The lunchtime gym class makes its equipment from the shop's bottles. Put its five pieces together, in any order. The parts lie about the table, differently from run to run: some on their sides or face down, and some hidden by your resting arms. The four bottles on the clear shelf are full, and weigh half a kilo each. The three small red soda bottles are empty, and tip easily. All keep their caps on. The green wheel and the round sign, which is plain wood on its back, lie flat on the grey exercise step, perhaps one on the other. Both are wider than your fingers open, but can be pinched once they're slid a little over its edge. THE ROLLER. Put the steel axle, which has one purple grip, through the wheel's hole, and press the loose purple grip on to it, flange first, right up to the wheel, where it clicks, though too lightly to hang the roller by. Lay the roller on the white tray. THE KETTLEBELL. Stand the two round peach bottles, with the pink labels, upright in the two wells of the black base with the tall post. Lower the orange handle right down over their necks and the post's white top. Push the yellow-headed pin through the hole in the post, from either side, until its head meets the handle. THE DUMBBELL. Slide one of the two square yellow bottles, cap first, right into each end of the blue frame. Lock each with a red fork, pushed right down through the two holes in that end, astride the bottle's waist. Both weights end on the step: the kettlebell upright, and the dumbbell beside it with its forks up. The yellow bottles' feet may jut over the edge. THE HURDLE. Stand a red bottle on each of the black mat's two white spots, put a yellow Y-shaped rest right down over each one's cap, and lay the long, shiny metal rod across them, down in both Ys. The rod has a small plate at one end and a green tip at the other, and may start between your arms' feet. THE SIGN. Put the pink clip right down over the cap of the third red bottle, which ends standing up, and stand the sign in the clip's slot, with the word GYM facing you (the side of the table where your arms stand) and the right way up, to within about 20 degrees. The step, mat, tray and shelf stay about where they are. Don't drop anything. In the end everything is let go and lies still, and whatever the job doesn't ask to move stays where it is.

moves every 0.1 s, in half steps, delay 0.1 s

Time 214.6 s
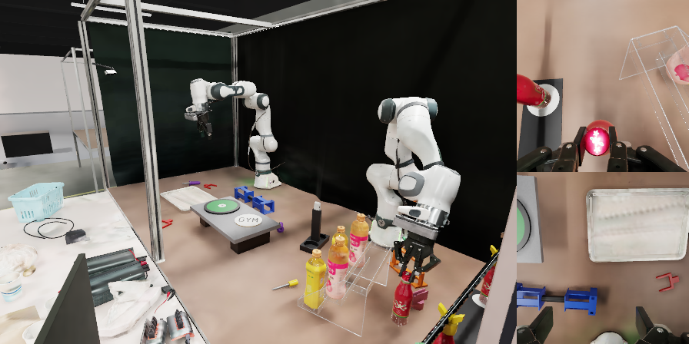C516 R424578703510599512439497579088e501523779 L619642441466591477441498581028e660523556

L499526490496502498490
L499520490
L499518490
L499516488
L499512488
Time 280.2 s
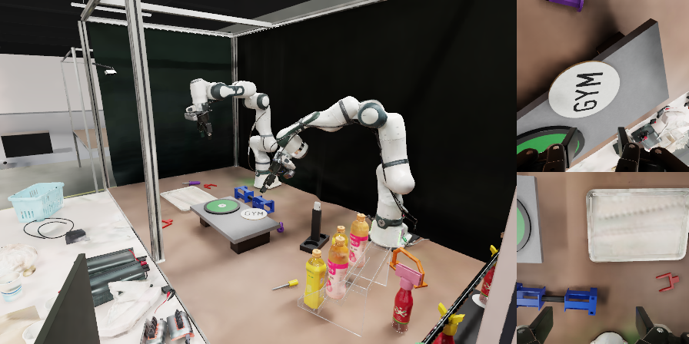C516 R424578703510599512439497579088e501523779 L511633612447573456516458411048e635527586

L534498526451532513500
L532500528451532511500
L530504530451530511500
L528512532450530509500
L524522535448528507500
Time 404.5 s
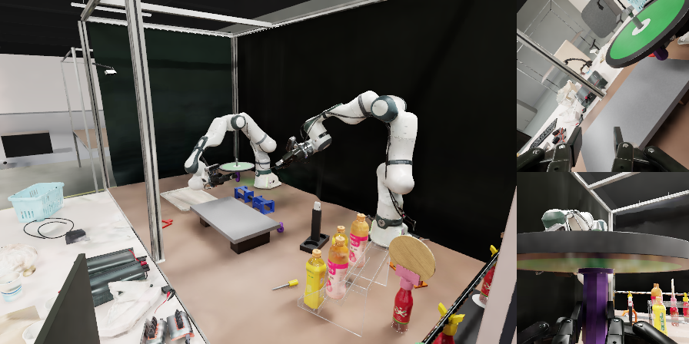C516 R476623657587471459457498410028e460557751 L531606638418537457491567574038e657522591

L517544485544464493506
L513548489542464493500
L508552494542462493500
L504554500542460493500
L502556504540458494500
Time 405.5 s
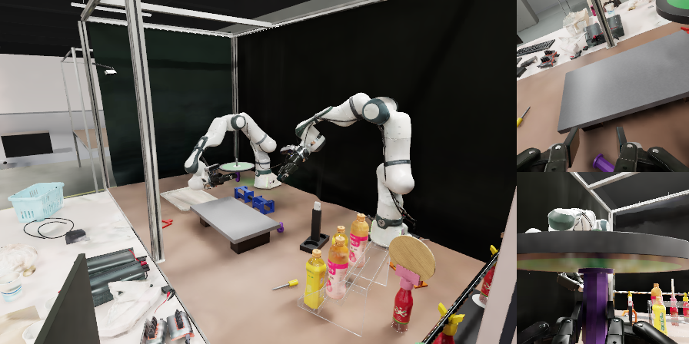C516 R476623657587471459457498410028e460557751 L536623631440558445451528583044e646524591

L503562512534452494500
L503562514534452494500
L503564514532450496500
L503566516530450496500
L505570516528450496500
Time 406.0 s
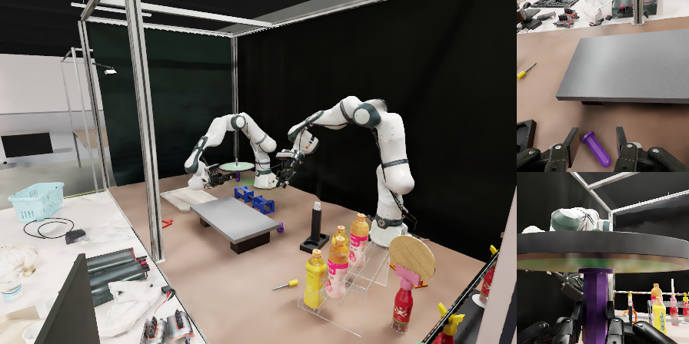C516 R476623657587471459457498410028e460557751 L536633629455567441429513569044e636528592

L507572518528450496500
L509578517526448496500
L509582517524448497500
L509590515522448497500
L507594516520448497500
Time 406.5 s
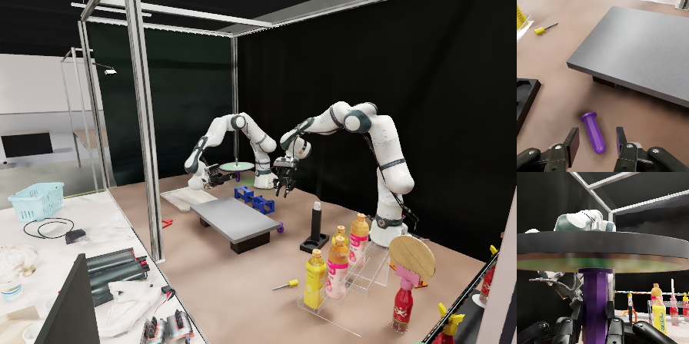C516 R476623657586471459457498410028e460557751 L537647627472574439411503545044e625533592

L507574518516460495500
L505566518514466495500
L505556518514472495500
L505548518512474495500
L505542518512476495500
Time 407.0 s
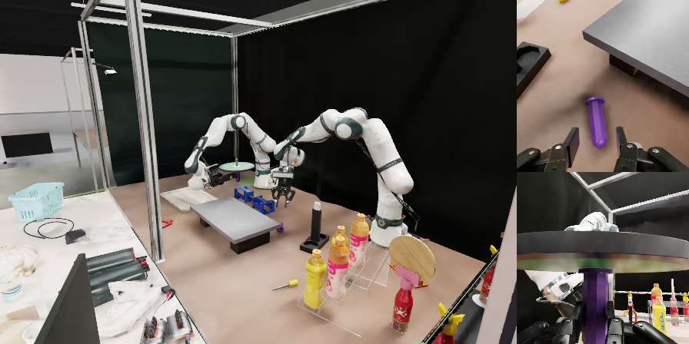C516 R476623657586471459457499410028e460557751 L538661625484577439403499524044e616540593

L503532522512482495500
L503528522510486495500
L503524522510488495500
L501522522510490495500
L501522522510492495500
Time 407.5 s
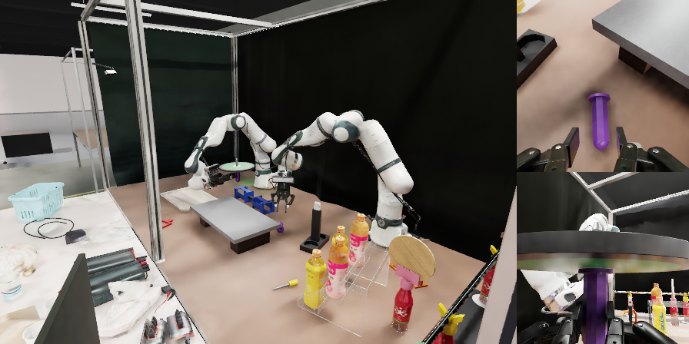C516 R476623657586471459457499410028e460557751 L538667623488578438401498517044e612543594

L499522522510492495500
L499522522512492495500
L497520524512494495500
L498514526512494495500
L498510528512496495500e499506512
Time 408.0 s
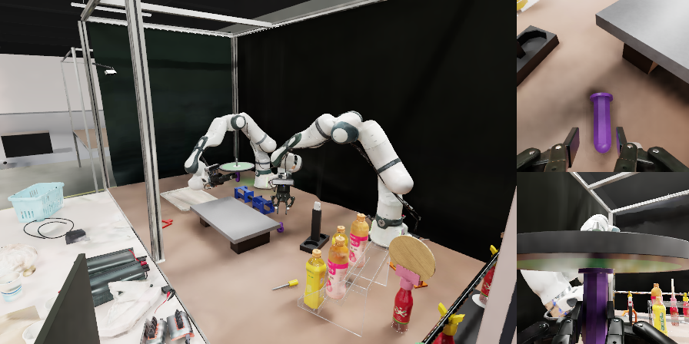C516 R476623657586471459457499410028e460557751 L538669622490578438401499514044e611544594

L498508530512496495500e499504512
L500506530510496495500
L500502530510496495500
L500502530510496495500
L500502528510496495500
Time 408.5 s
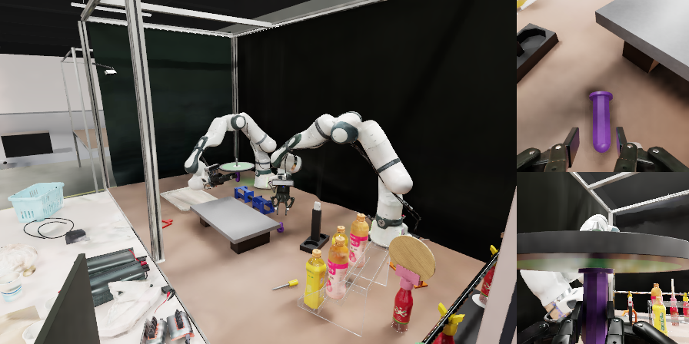C516 R476623657586471459457499410028e460557751 L538670622490578438401498514044e611545595

L502502526510496495500
L502502526510496495500
L502502526510496495500
L502502526510496495500
L502502526510496495500
L499502522510498495500
L497502516506500496500
L498502508
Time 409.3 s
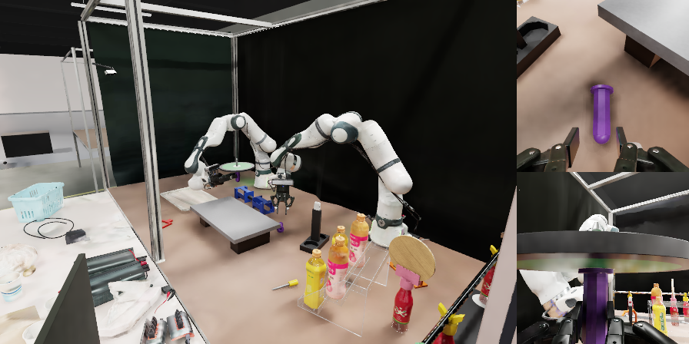C516 R476623657586471459457499410028e460557751 L538670625492580440401498511044e611545595

L498502504
L500504504
L500504502
L500504502
L500504502
L500504502
L500504504
L498502502
L498502502
hold
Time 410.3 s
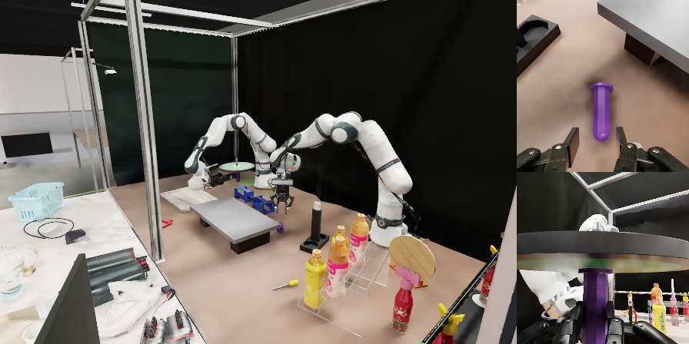C516 R476623657586471459457499410028e460557751 L538670625492580441401499512044e611545595

hold
L497518490
L495536476
L494552464
L494558460
L496546466
L496536468
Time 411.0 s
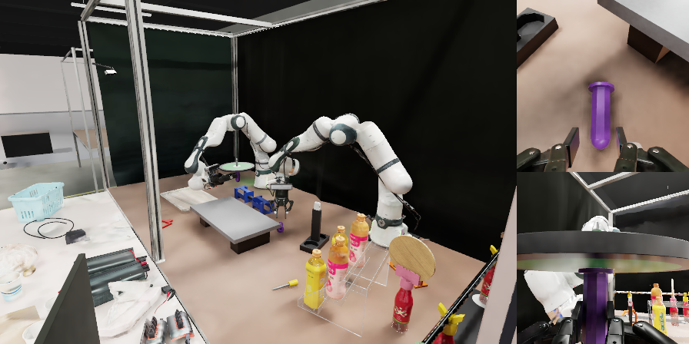C516 R476623657586471459457499410028e460557751 L538677621495581442400501510044e609547595

L494526470498506504500
L492520472498506506500e502498500
L492518472498506506500e504496500
L494516472498506506500
L499514476496506504500
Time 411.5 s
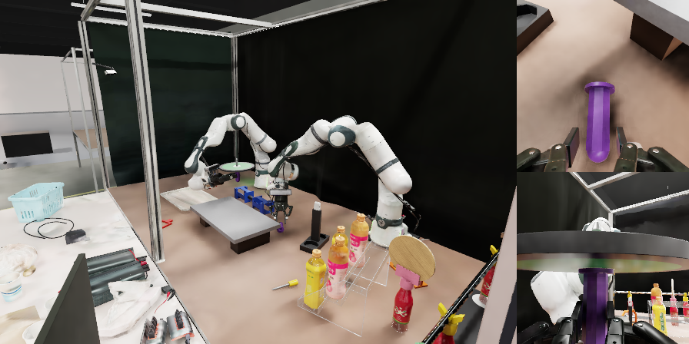C516 R476623657586471459457499410028e460557751 L537683618496582443400502509044e607549595

L501512482496506504500
L499512482496508504500
L499514482496508504500
L499510484496508504500
L499506486496508504500
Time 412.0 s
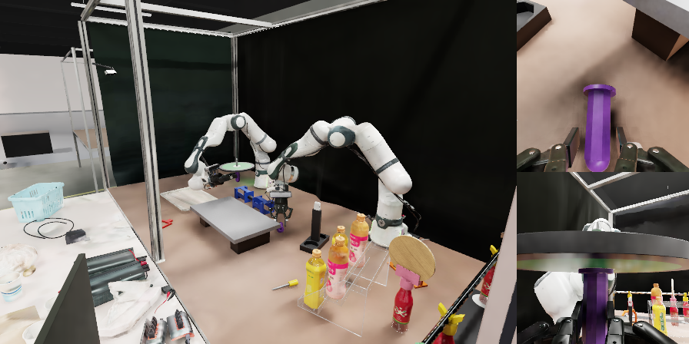C516 R476623657586471459457499410028e460557751 L537685616497582443400502509044e606550595

L497502488496508506500
L497500490496508506500
L497498490496506506500
L497498488496506506500
L497498488496506506500
L497498488496506506500
L497498490496506506500
L497498490496506506500
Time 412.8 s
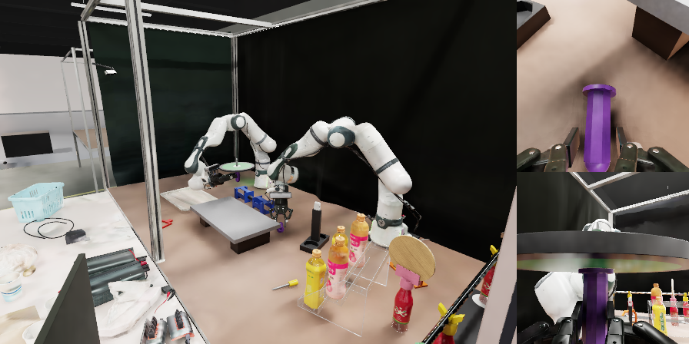C516 R476623657586471459457499410028e460557751 L537686616496582443400502509044e606550595

L502498492498504504500
L502498492498504504500
L502498492498504504500e508492506
L502498492498504504500e508492506
L502496492498504504500
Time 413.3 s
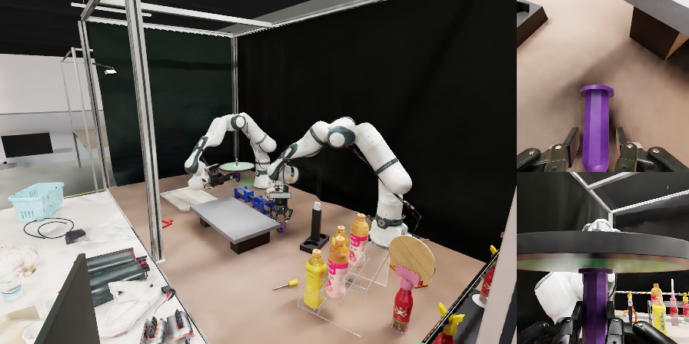C516 R476623657586471459457499410028e460557751 L536686615495582442401501510044e606550595

L504494494
L506494494
L506494492
L506494492
L506494492
L506492494
L504492494
L504492494
L504492494
L504492494
L504492494
L504492494
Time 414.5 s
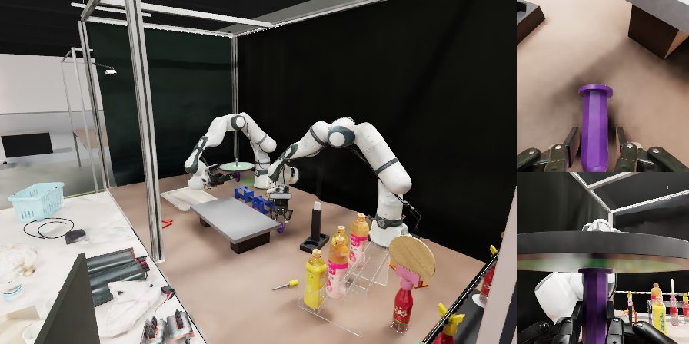C516 R476623657586471459457499410028e460557751 L536687615494581442401501512044e606550596

L504492494
L502492496
L498492498
L498494500
L496496500
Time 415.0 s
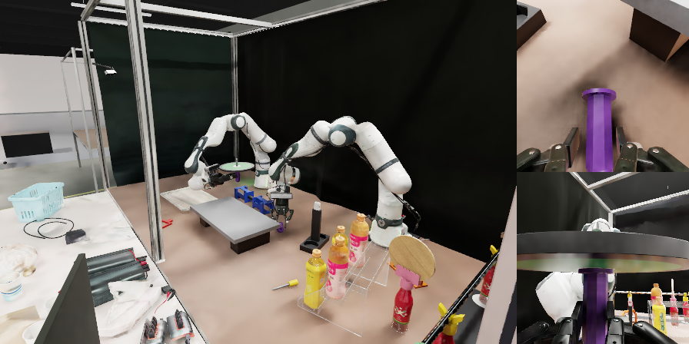C516 R476623657586471459457499410028e460557751 L537686614493581442401501513044e607549595

L496498500
L496498502
L496498502
L496498502
L496498502
L496498502
L496498502
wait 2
L498498502500500500460
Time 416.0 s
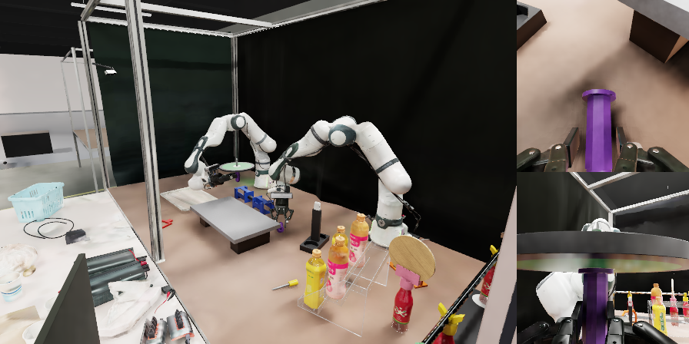C516 R476623657586471459457499410028e460557751 L537686614493581442401500512044e607549595

L498500502500500500460
L498500502500500500460
L500500502500500500470
L500500502500500500473
L500500502500500500473
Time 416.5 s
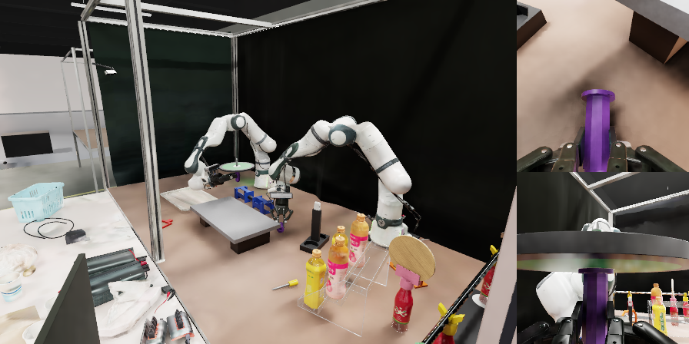C516 R476623657586471459457499410028e460557751 L537686614493581442401500512027e607549595

L500500502500500500473
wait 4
L500494500
L500488500
L500474500
L500464500
L504444500
L508428498
L514414493498498494490
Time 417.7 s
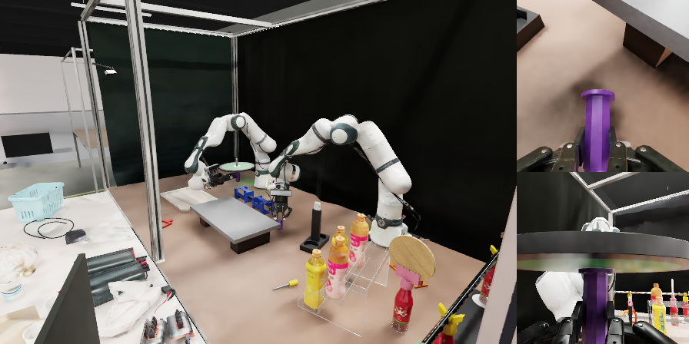C516 R476623657586471459457499410028e460557751 L535681615490581442401497512027e609547595

L519408491500498492490
L525432490499498488490
L527460490501498488490e528474496
L527488490501498486490
L528502492503498486490
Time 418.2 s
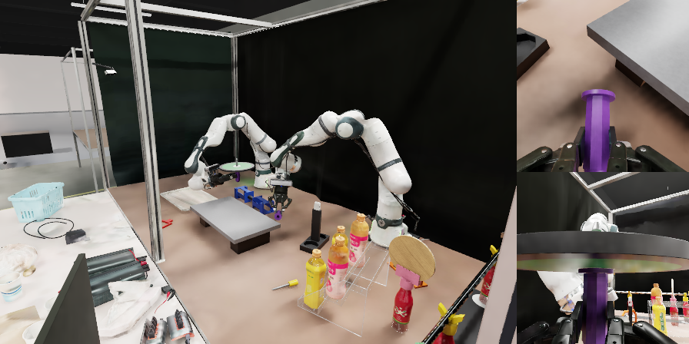C516 R476623657586471459457499410028e460557751 L534668615488580441401494513027e615541594

L524506495501498486490
L520504497503500486490
L518502497503500488490
L518502497503500488490
L518502497503498488490
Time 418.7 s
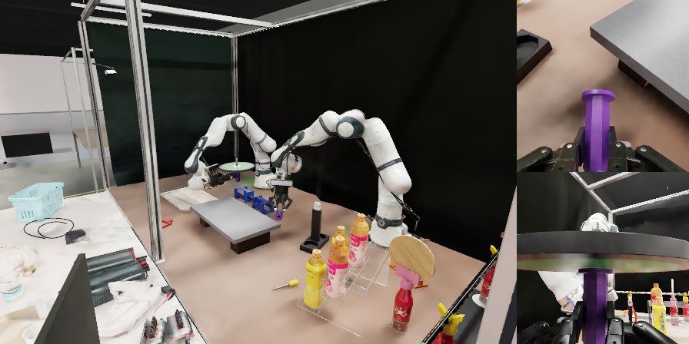C516 R476623657586471459457499410028e460557751 L535668615488580441401495513027e615540594

L518502497503498488490
L516502499503498488490
L516502499503498488490
L516502499503500488490
L516502499503500488490
L516502499503500488490
L516502499503498488490
L516502499503498488490
L512500497501500490490
L510498499502500492490
L510498499502500492490
L510498499502500492490
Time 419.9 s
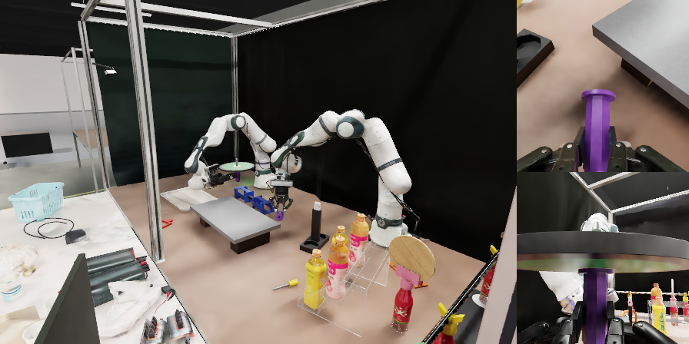C516 R476623657586471459457499410028e460557751 L535668614490580441401497512027e615540594

L510498499502500492490
L510498499502500492490
L510498499502500494490
L510498499502498494490
L508498500
L508498500
L506498500
L506498502
L506496502
L506496502
L506496500
L506498500
L506498500
L506498500
R515488511500496500490 L504468502504500496490
R532476524500492500490 L502438506508500498490
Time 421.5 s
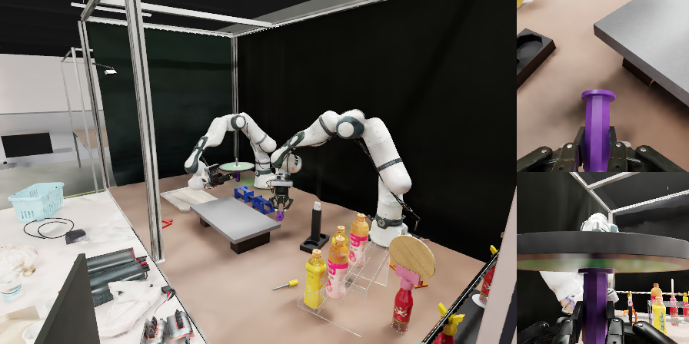C516 R476623657586471459457499410028e460557751 L536668614491581442401498512027e616540594

R546462535500488502490 L498410506510500501490
R540466534500488502490 L500422502508500502490
R547478541502482504490 L502418500510498503490
R551490547502476506490 L506422498512498503490
R559498552502470506490 L506416500516496503490
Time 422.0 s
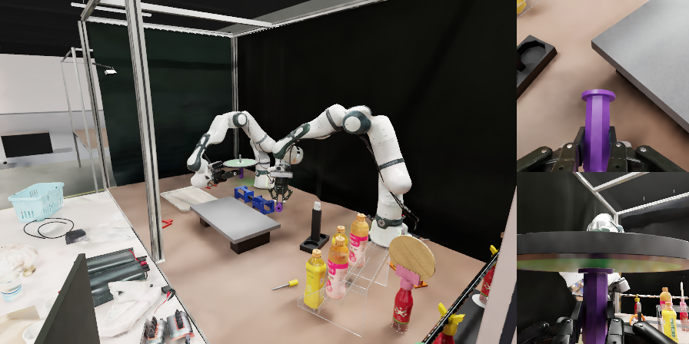C516 R482619661588470463461499408028e463553752 L534655617490584446401495511027e623534592

R546502539502476504490 L506438500514498501490
R544506537502476504490 L504434502516498503490
R542510539502478504490 L502432506520500505490
R545514543502476504490 L499422510524498507490
R534510536500480502490e498502500 L500440504518500505490
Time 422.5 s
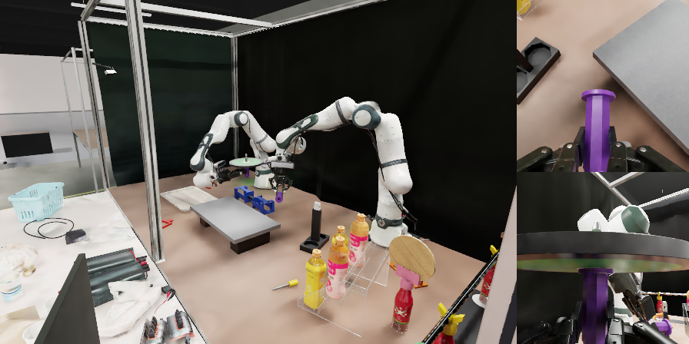C516 R490619667592472474473500404028e464552752 L534640618488588455401491508027e632529589

R528514530500484502490e496506500 L500434504520500507490
R522520527498486502490 L500430508527498508490
R516528525498490502490 L497424510531498508490
R509526519498492502490 L494412506535496510490
R503522516496494502490 L494408506537496512490
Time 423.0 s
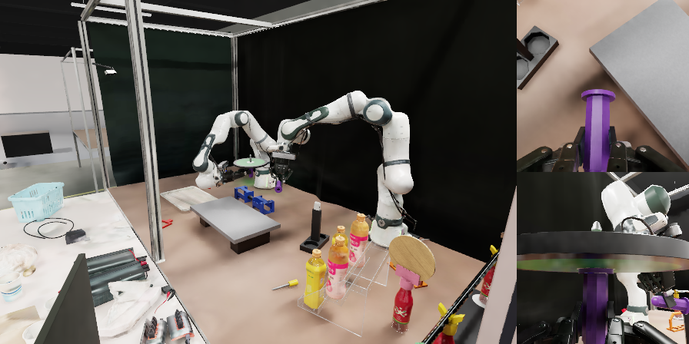C516 R495621670594473481480501402028e465552751 L533626621485594469401485504027e643524587

R501518512496496502490 L496422502531496512490
R499516510496496502490 L496422502533496512490
R499514510496496502490 L496422504537494510490
R499514510494496502490 L494440502531496508490
R499514510494496502490e482514505 L490434499533496508490
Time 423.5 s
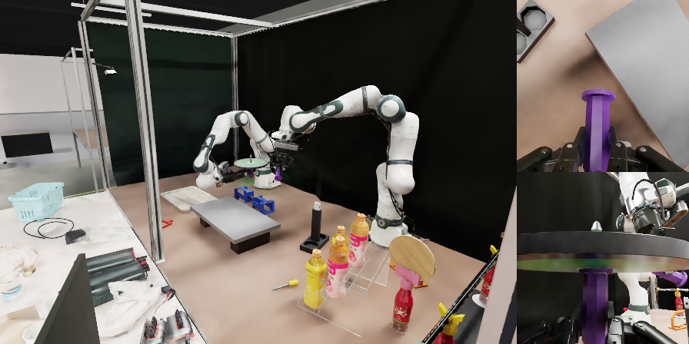C516 R496622671594473481481502402028e465552751 L532609623479597491402479496027e655521584

R499514510494496502490e482514507 L490430505539494508490
R498514508496496500490 L490448503530496506490
R496514508 L488440503533494508490
R496514508 L487432509537494508490
R496514508 L489450509528496506490
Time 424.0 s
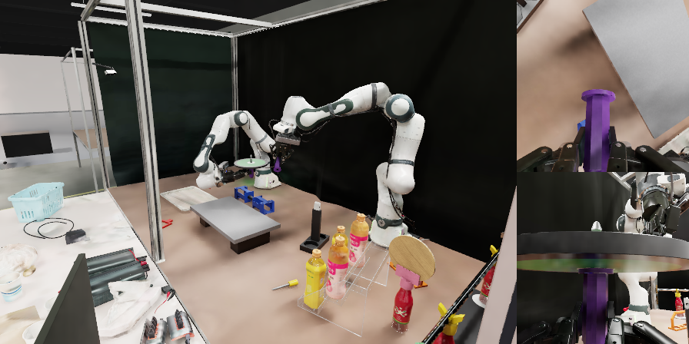C516 R496622671594473481481501402028e464552752 L531596625475596512404476487027e662520582

R496514508 L485442511532496504490
R496512508 L481434521538494504490
R496512508 L479448519530496502490
R496512506 L472440526532496504490
R496510504 L466434540536496502490
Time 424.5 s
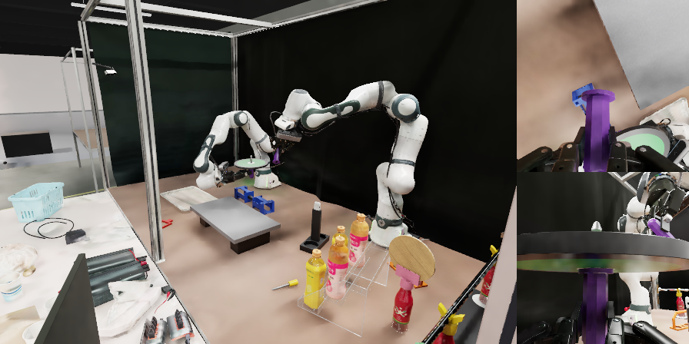C516 R496622671594473482481502402028e463552752 L529585627471591531405477478027e666520581

R496510504e482512507 L468446538530498502490
R496508504e483512509 L461446544532498500490
R494508504 L451448555536498500490
R494508504 L451456553532500498490
R494508502 L438466562532500498490
